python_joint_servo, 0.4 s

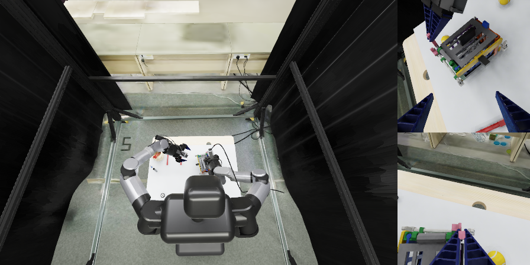R joints -48 -48 83 -107 15 57 4, 439 -101 156, 80 22 -56, 29 -96 4, 8. L joints -72 55 -86 -74 140 44 -154, 406 68 208, -6 -70 -71, -87 39 -31, 85. Camera 40 -1 1440, 42 -1 -91, -2 -100 1
right.servo_j([-0.843, -0.839, 1.454, -1.875, 0.265, 0.992, 0.062])
right.gripper.move(0.008)
left.servo_j([-1.254, 0.962, -1.500, -1.298, 2.439, 0.776, -2.685])
left.gripper.move(0.085)

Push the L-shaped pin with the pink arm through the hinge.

right.servo_j([-0.796, -0.834, 1.454, -1.823, 0.365, 0.954, 0.117])
right.gripper.move(0.000)
